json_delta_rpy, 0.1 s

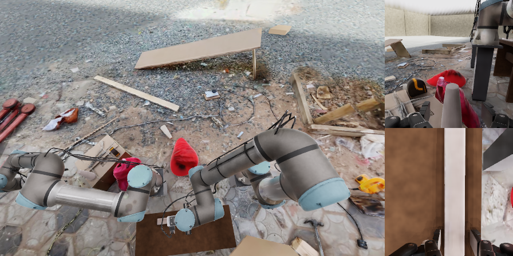R -212 84 457, 0 0 -100, 100 1 0, 46. L 112 859 384, 16 -95 -28, -98 -17 3, 74. Camera -194 35 1471, 46 -3 -89, -10 -99 -2

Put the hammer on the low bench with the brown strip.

{"right": {"position": {"x": 0.0, "y": -0.2, "z": 7.1}, "grip": 0.51}, "left": {"grip": 0.85}}
